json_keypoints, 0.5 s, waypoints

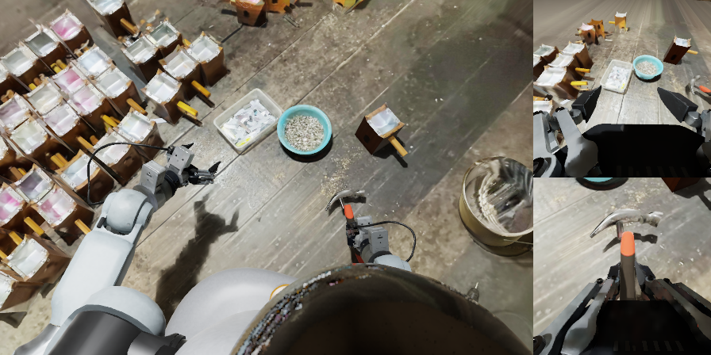R 405 -137 57, 53 27 -80, 45 -89 -1, 25. L 420 327 285, 79 -22 -57, -27 -96 0, 92. Camera 106 56 1236, 30 9 -95, 30 -96 0
{"right": {"points": [340.6, -169.8, 153.5, 394.6, -117.2, 57.5, 414.7, -157.3, 57.3]}, "left": {"points": [325.4, 353.9, 354.0, 404.7, 273.2, 285.0, 435.3, 381.2, 285.2]}}

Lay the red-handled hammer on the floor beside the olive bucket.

{"right": {"points": [366.4, -193.3, 154.5, 428.2, -154.6, 58.7, 436.3, -172.9, 58.6]}}
